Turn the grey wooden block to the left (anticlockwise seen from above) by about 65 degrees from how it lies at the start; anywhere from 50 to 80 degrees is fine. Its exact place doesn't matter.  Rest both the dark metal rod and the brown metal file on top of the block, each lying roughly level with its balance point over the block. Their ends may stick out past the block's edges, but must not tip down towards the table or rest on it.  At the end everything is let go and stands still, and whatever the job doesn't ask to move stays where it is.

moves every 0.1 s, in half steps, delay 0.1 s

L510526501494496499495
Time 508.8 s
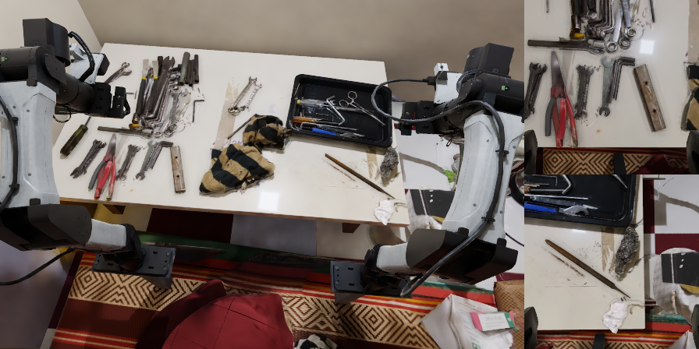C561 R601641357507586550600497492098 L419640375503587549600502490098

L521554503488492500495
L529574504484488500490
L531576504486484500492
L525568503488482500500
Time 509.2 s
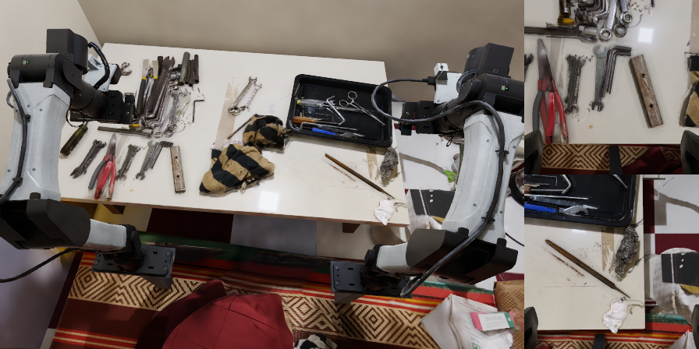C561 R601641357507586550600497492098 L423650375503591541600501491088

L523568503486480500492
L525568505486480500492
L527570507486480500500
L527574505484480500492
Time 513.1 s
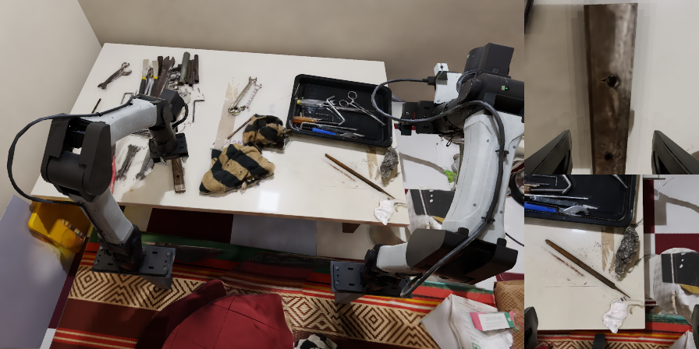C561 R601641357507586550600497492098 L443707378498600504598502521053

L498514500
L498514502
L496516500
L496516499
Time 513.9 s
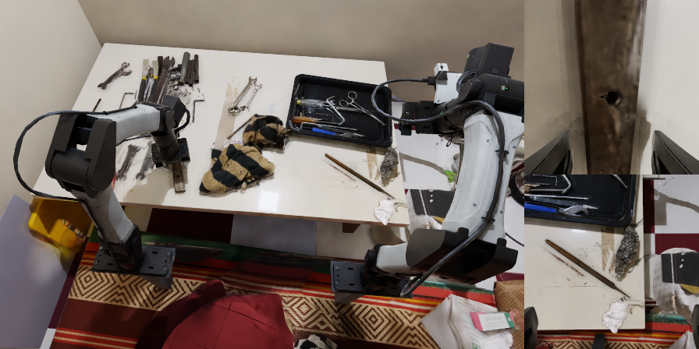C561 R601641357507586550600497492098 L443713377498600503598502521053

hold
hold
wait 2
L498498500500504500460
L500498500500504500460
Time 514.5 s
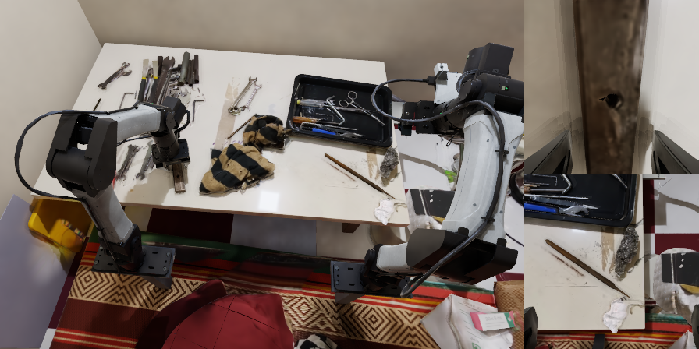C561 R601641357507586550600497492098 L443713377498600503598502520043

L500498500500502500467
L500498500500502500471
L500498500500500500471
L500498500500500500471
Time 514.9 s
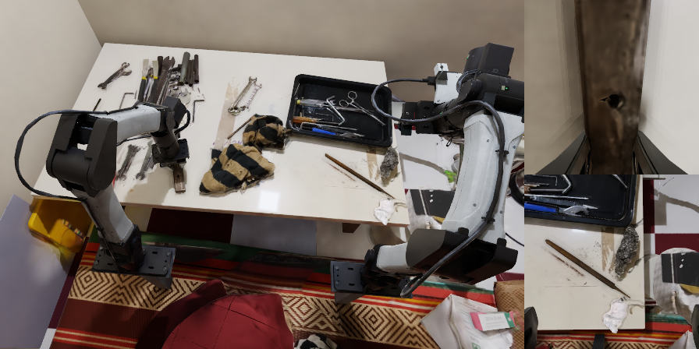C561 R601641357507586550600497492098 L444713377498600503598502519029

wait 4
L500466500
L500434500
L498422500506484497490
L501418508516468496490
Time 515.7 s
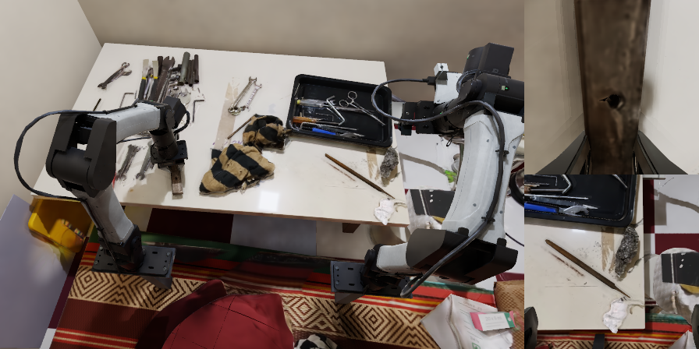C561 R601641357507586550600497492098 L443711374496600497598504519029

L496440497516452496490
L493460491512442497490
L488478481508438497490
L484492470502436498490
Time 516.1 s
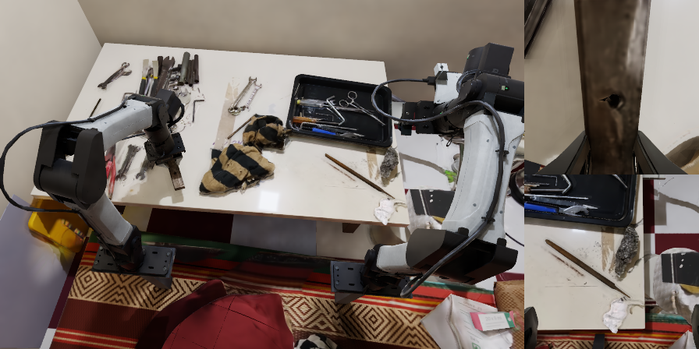C561 R601641357507586550600497492098 L442703373497600502594502534029

L482496468502436498490
L482494470504434498490
L482492470504434498490
L482492470504434498490
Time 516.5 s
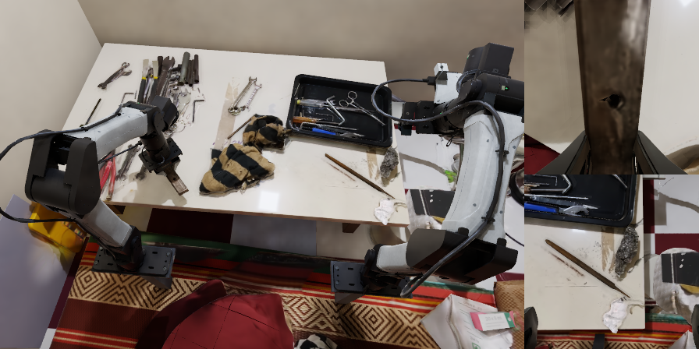C561 R601641357507586550600497492098 L439703366497600500579502561029

L482494472504434500490
L482496472504434500490
L482498472504432500490
L480500472504432500490
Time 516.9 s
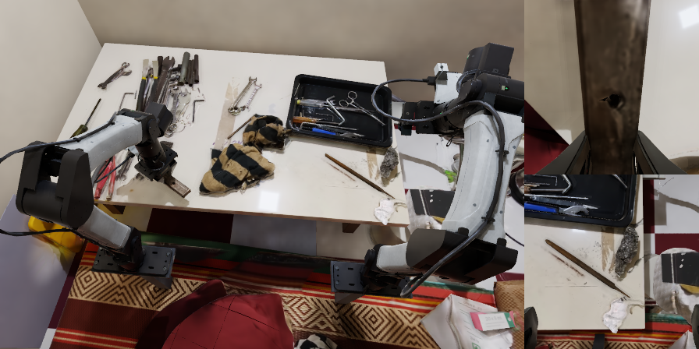C561 R601641357507586550600497492098 L437704360497600499559503581029

L480508472504432498490
L481516474504434498490
L488512485504450500490
L493516495504466500490
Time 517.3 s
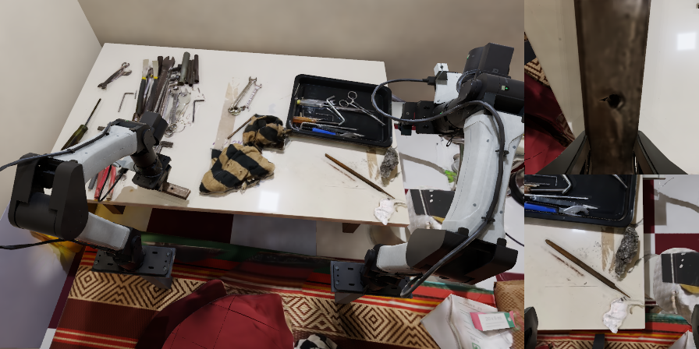C561 R601641357507586550600497492098 L435706354497600498533503594029

L496518502506480499490
L496520500504486500490
L496520499502490500490
L496518500502492500490
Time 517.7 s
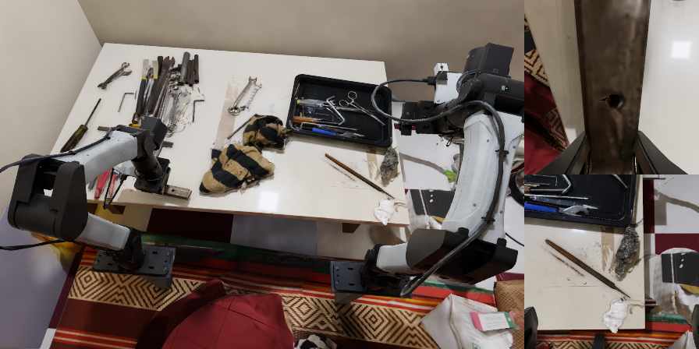C561 R601641357507586550600497492098 L435709353498600499525501597029

L496516499500492502490
L496518499500492502490
L496518500500492502490
L496518499500494500490
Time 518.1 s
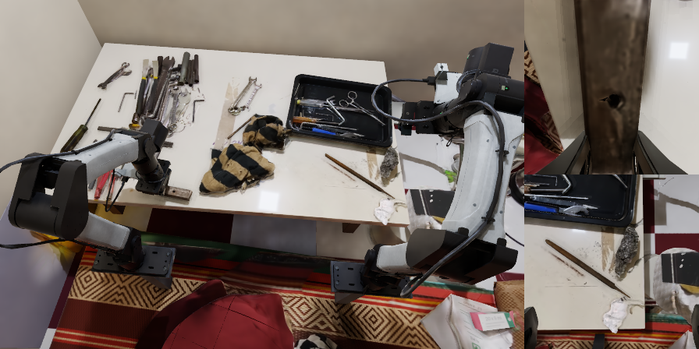C561 R601641357507586550600497492098 L435711353498600500524500597029

L496512499
L496508499
L496504500
L496504500
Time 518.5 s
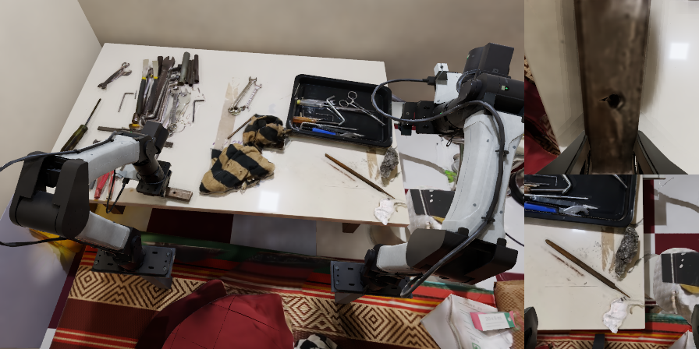C561 R601641357507586550600497492098 L435713353498600500523500597029

L496504500
L496504500
L496504500
hold
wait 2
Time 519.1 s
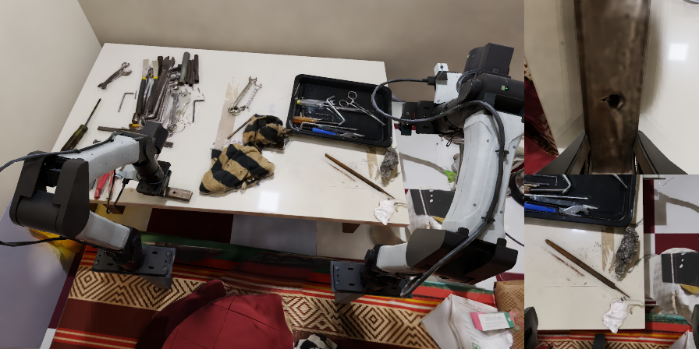C561 R601641357507586550600497492098 L434713353498600500522500598029

hold
hold
L500502498498500500523
L500502498498500500523
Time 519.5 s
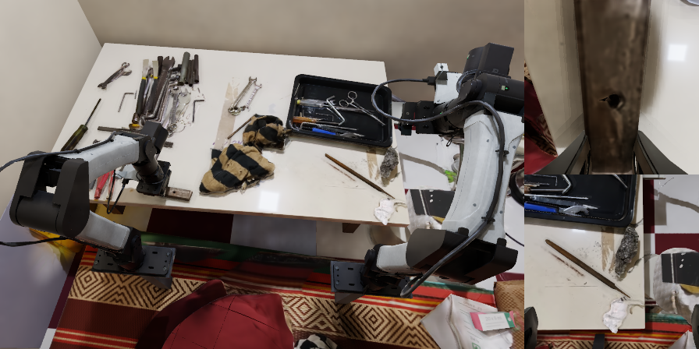C561 R601641357507586550600497492098 L434713353498600500521500598030

L500500498498500500520
hold
L500496502
L500496502
L500496502
L500496502
L500496502
L500496504
L500496504
L500496504
L502496504
L502496504
L502496504
L502496504
L502496504
L502496504
L502498504
L500498504
L500474502
L500452502
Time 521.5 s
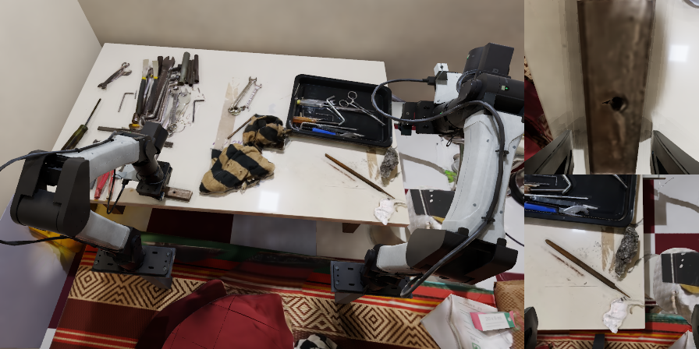C561 R601641357507586550600497492098 L434713353498600499521501598051

L503418508504504500500
L506398513504506501500
L518416530508522501500
L526446545510538501500
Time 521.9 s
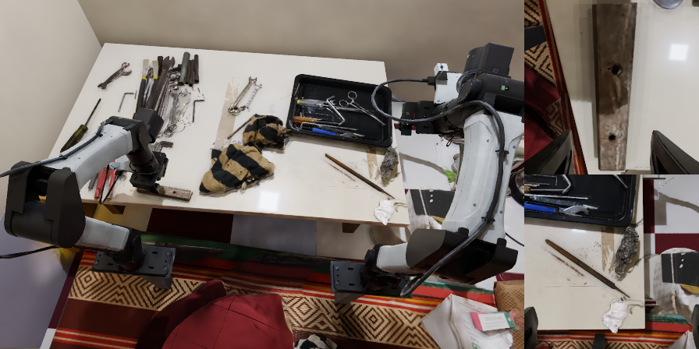C561 R601641357507586550600497492098 L435699354498600500521500598051

L532480544507552505500
L531500540501556508500
L529508541501560510500
L528508545503560512500
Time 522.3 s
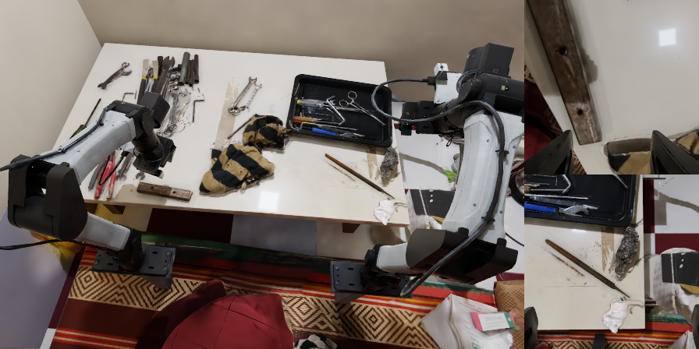C561 R601641357507586550600497492098 L440693362499600506542495591051

L531508551507562511500
L531510553507562511500
L529510551507562511500
L529510551507562511500
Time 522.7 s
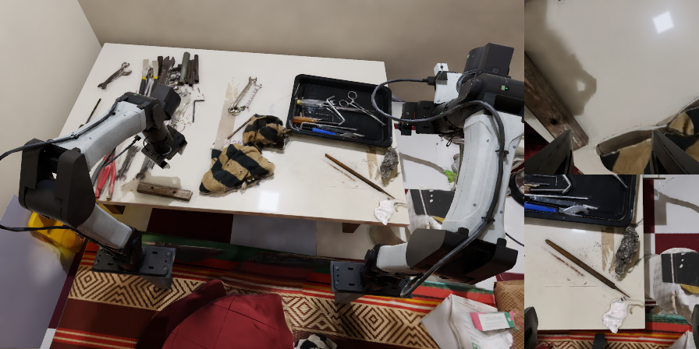C561 R601641357507586550600497492098 L445693371500599510565492575051

L531508553507562511500
L531510553507562511500
L533512552507562511500
L535512550507564511500
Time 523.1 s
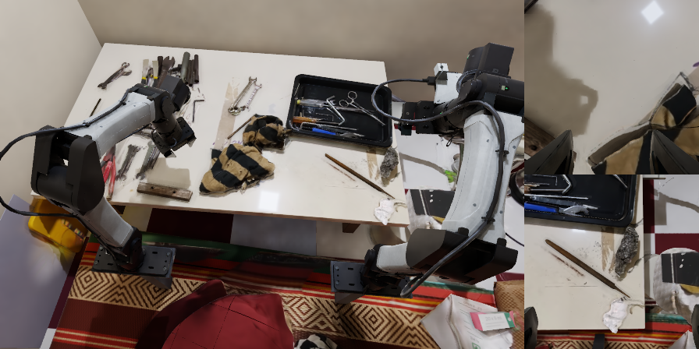C561 R601641357507586550600497492098 L451693380501599515584490554051

L536512548507564511500
L540514545507564511500
L544514545507564511495
L548516542505564511495
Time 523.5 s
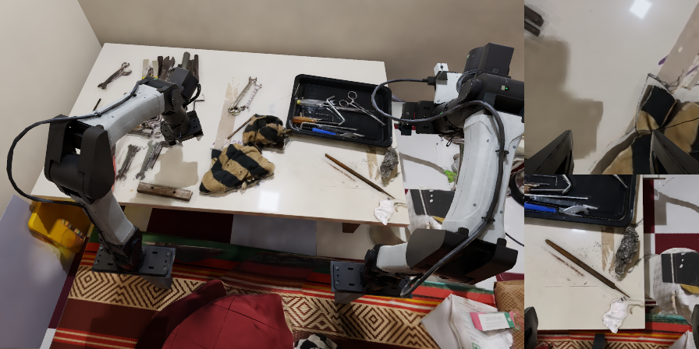C561 R601641357507586550600497492098 L457692388504598519596491528050

L549516540505562511493
L551516538507562509495
L553516536507562509493
L555516537507564509495
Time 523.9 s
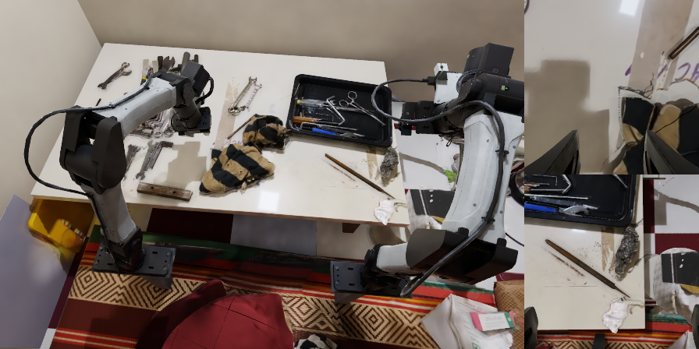C561 R601641357507586550600497492098 L465692395506597522600494499042

L557518537505564509492
L559520535505564507494
L558522531503564508493
L558524527503564508495
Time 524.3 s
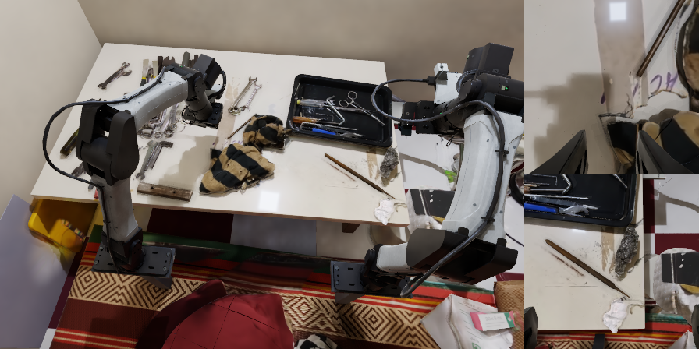C561 R601641357507586550600497492098 L473691403510596526596497471033

L560532527503564508492
L558538525501560508495
L544538515499548508500
L533544508497534506500
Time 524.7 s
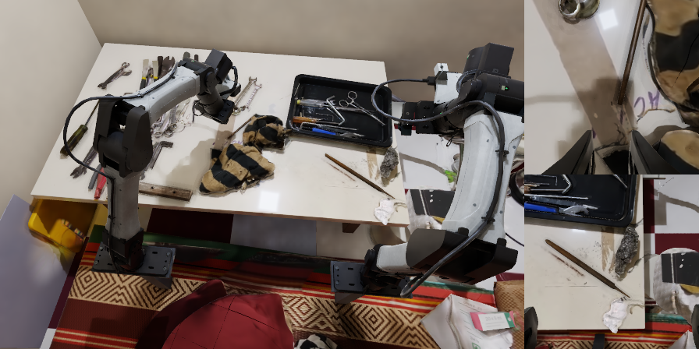C561 R601641357507586550600497492098 L482693409515595526584501446025

L525548503497524504500
L523550503496520502500
L523550503496516502500
L522546501496514502500
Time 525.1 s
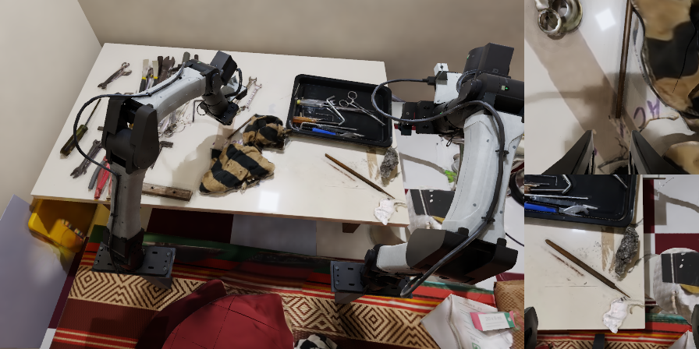C561 R601641357507586550600497492098 L485696411516596525579503439025

L520544501496512502500
L521540503498512500500
L521538503498512500500
L520538501498510500500
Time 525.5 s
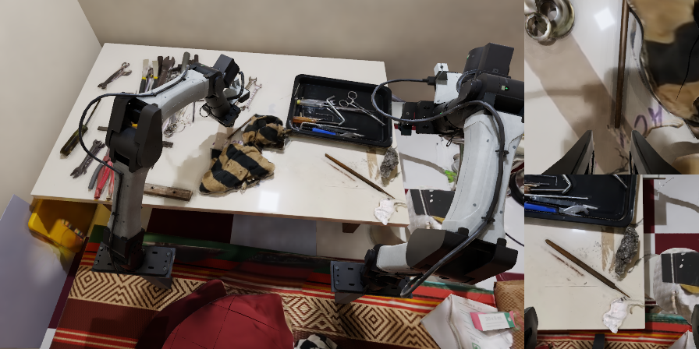C561 R601641357507586550600497492098 L486699412516596525576504436025

L518536500496510500500
L516532498496508500500
L514528496496508500500
L514526496496508500500
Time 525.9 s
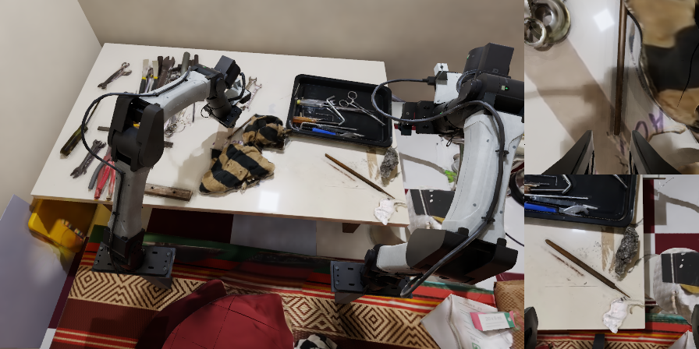C561 R601641357507586550600497492098 L487701412516596524576504435025

L514526496496508500500
L514526496496506500500
L510522497496506500500
L506512497
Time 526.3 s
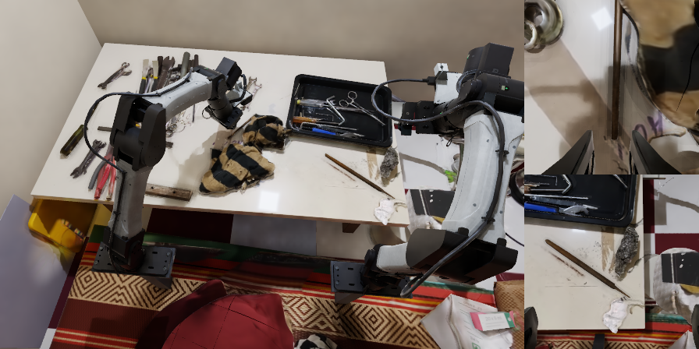C561 R601641357507586550600497492098 L488703412517596523574503433025

L504502501
hold
hold
hold
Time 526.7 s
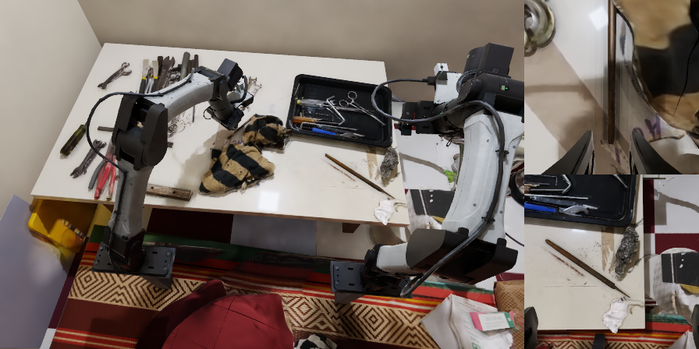C561 R601641357507586550600497492098 L489704412517596522573503432025

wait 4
L500512504
L503524506
L503532506
L502536502
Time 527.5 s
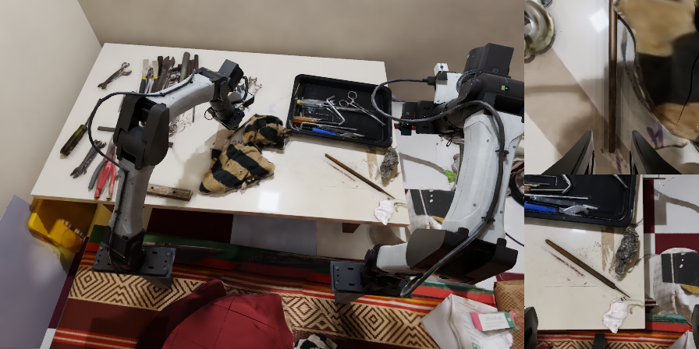C561 R601641357507586550600497492098 L489705413518596523573503432025

L500526498
L498526496
L498524496
L498526496
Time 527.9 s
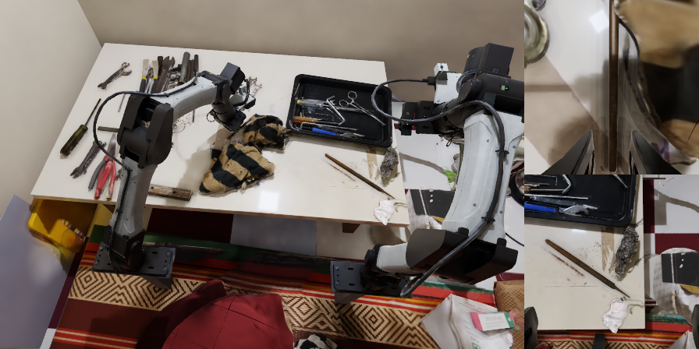C561 R601641357507586550600497492098 L490709414518596523573503432025

L497528494
L497530492
L497530492
L495526491
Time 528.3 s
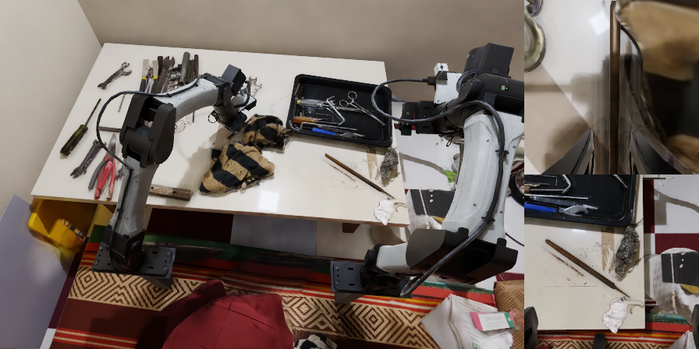C561 R601641357507586550600497492098 L491711415518595524573503432025

L493522489
L493516489
L490516487
L490516487
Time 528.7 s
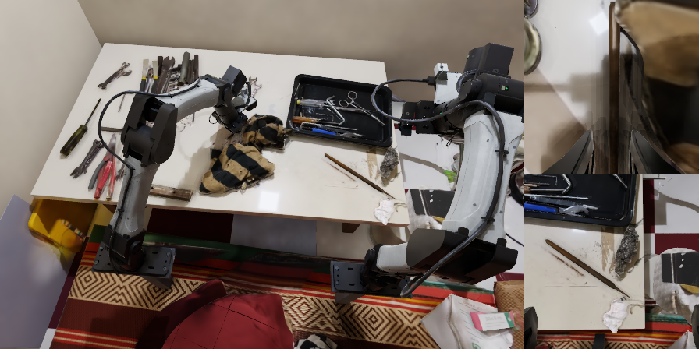C561 R601641357507586550600497492098 L492712415518595524573503432025

L490516487
L491514489
L495508493
L496504497
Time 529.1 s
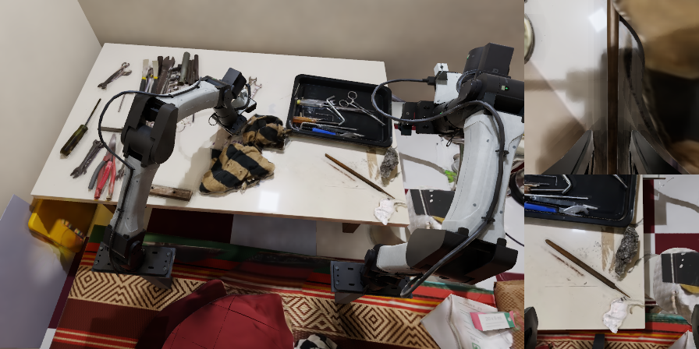C561 R601641357507586550600497492098 L491714414518596523573503432025

L498502498
hold
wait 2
L498502498502500500475
L498502498502500500475
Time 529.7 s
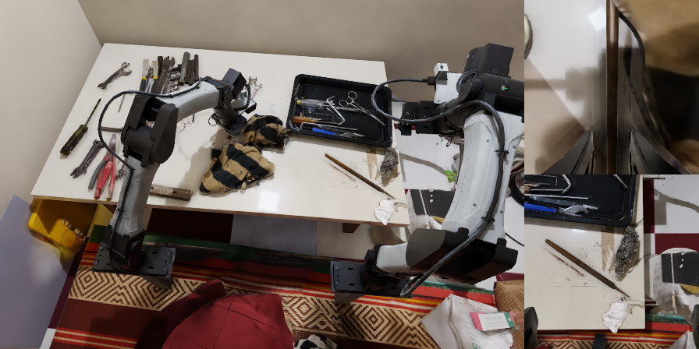C561 R601641357507586550600497492098 L491714414518596523573503432016

L496502497500500502492
L495502495498500502495
L498502496498500502495
L498502496498500502495
L498502496
L498502496
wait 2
L490498497
L479494497
L471482494
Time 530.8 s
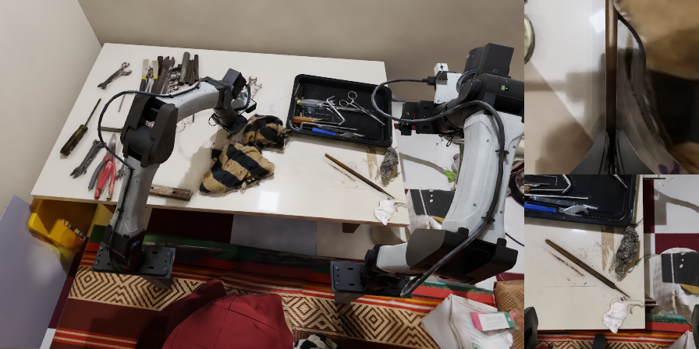C561 R601641357507586550600497492098 L491714414518596523573503432006

L463468495
L472436500
L477404507
L491380521511500495495
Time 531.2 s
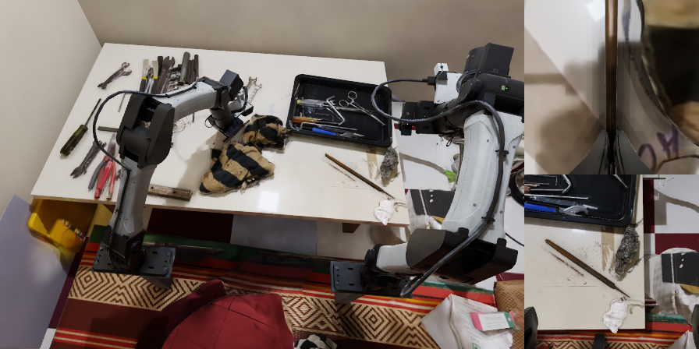C561 R601641357507586550600497492098 L487713409514598517573501431006

L503358538519500490495
L510370547525500487495
L510394547524500485495
L505422538521500487495
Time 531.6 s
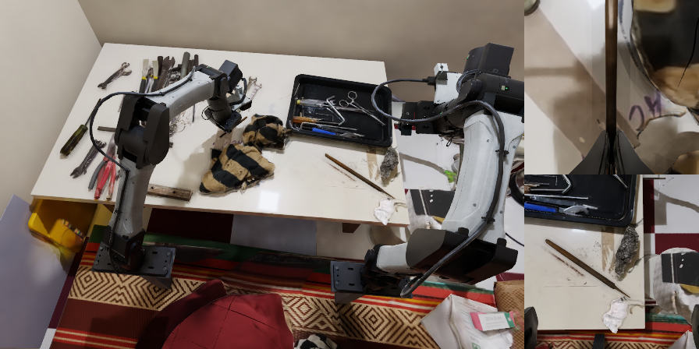C561 R601641357507586550600497492098 L486704408513598514572501431006

L500436530517500490495
L500438530517500490495
L500438530517500490495
L502442528517500490495
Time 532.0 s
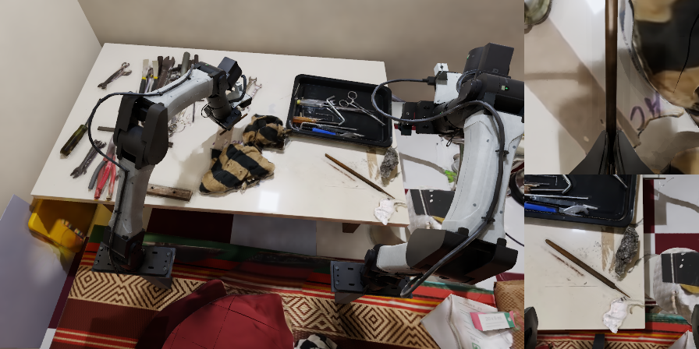C561 R601641357507586550600497492098 L486702410513598516572502431006

L504454520513500492495
L505478511507500495495
L505498505
L502508502
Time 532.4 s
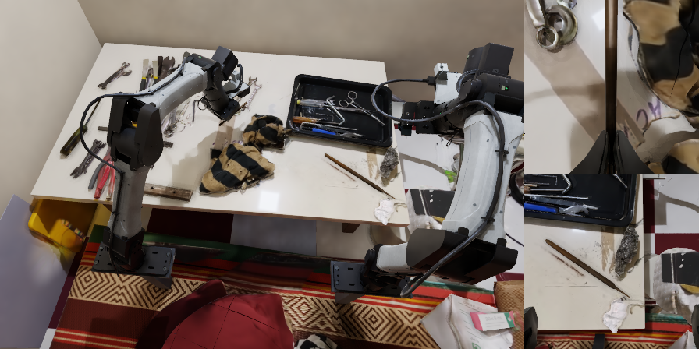C561 R601641357507586550600497492098 L486694413517596523573504431006

L502508500
L502508498
L502508498
L502508498
L500508496
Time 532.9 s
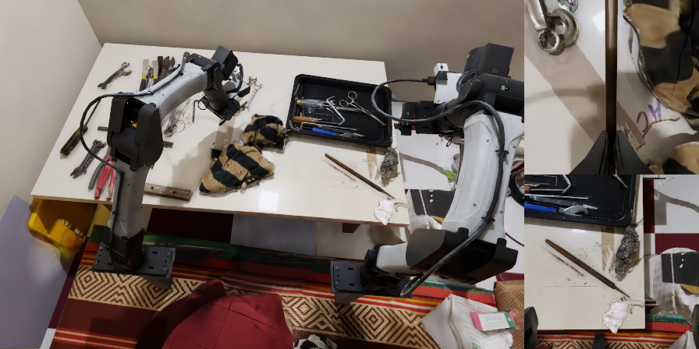C561 R601641357507586550600497492098 L486694413517596524573504431006

L500508498
L500508498
L500508498
L479510476498492500495
L456510455498486500495
L453504449496484502495
L448484454500480500495
L444482453504476500495
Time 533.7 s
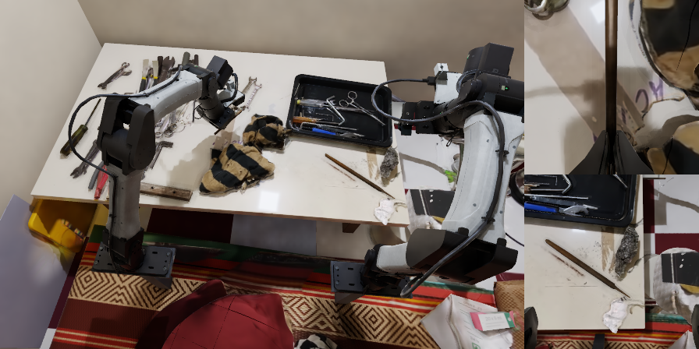C561 R601641357507586550600497492098 L482698407516596522575502434006

L430490440502472500495
L446494458502478502495
L446494458502478504495
L442500453502476504495
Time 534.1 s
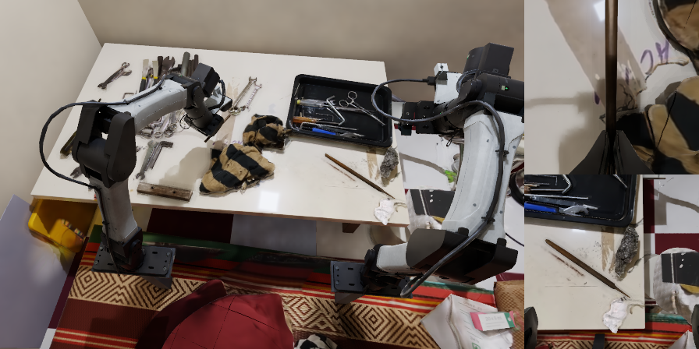C561 R601641357507586550600497492098 L474696399516596524581501441006

L428500441500472504495
L443496461502476504495
L445496461502476504495
L440502453502476504495
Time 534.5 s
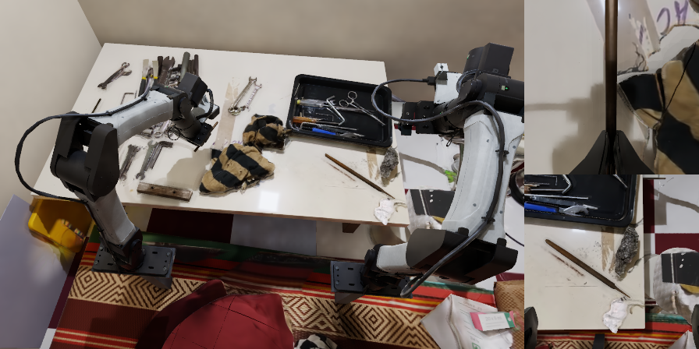C561 R601641357507586550600497492098 L466696390514596525586501449006

L428504439500472504495
L445500461502478504495
L445500461502478504495
L439506451501476506495
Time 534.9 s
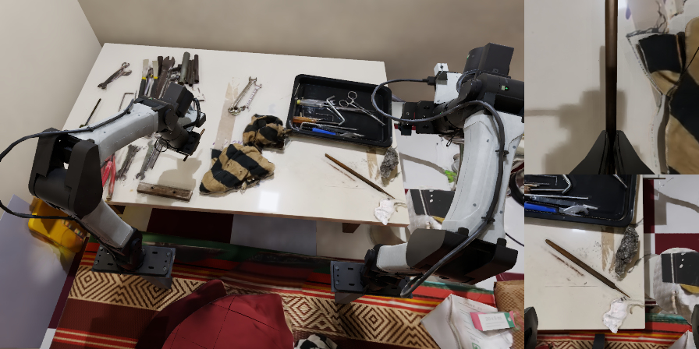C561 R601641357507586550600497492098 L457696382512596527591500458006

L428508439501472506495
L446504456501478506495
L444506455501478506495
L437510447499476506495
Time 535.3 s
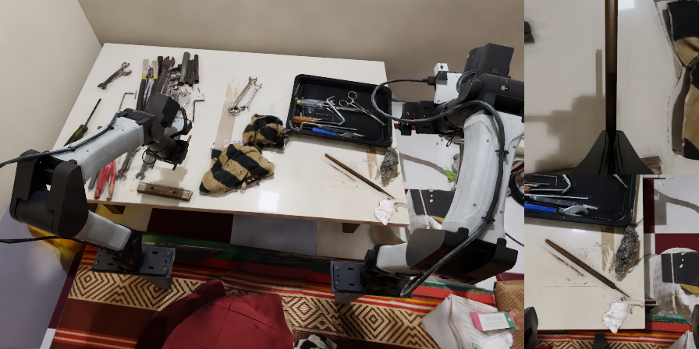C561 R601641357507586550600497492098 L449696375509595529594501467006

L425512433497472506495
L443508451497478506495
L445510450497478506495
L438514443497478506495
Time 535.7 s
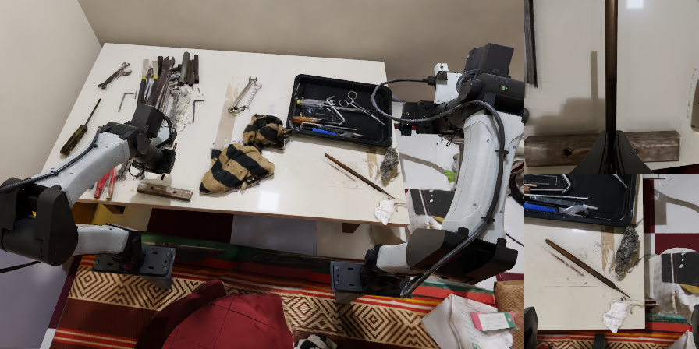C561 R601641357507586550600497492098 L441696367507595530597501477006

L427514431497474506495
L445510450497480506495
L454524457497484506495
L456538457495486505495
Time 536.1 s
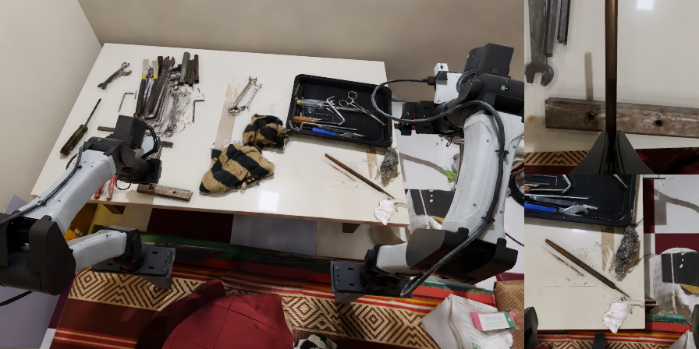C561 R601641357507586550600497492098 L432696359503595532599501488006

L456542453493486505495
L468530468497492504495
L482530482497498504495
L489534489
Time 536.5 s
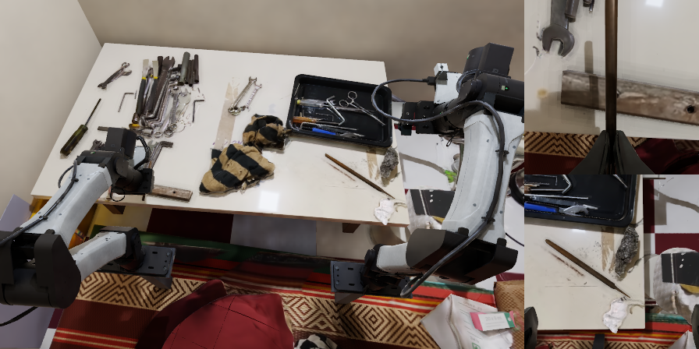C561 R601641357507586550600497492098 L426701354500595530600501496006

L493536489497500504495
L494534487495500505495
L494532487493500505495
L495526489493500505495
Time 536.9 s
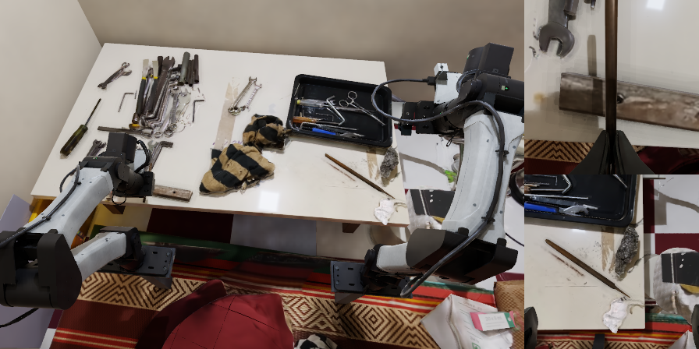C561 R601641357507586550600497492098 L426704354500595532600501496006

L492528487493500505495
L493528489495500505495
L494528487495500505495
L494524487493500505495
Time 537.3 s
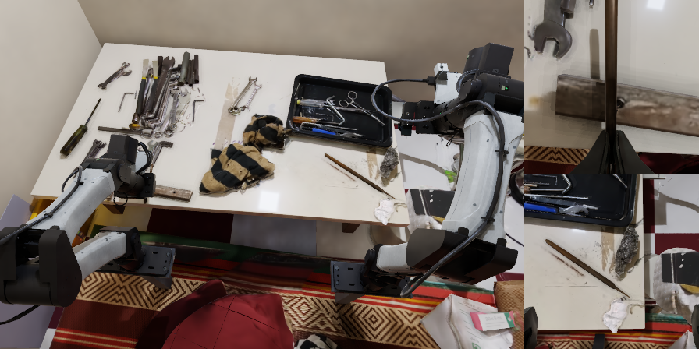C561 R601641357507586550600497492098 L426707354500595532600501496006

L494518487493500505495
L493516489495500505495
L493514489495500505495
L495514489495500505495
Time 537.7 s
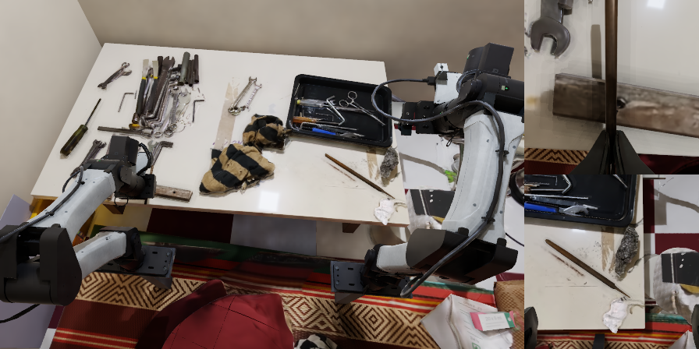C561 R601641357507586550600497492098 L426708354500595531600501496006

L495512489495500505495
L495510491494500503495
L495506495
L498504496
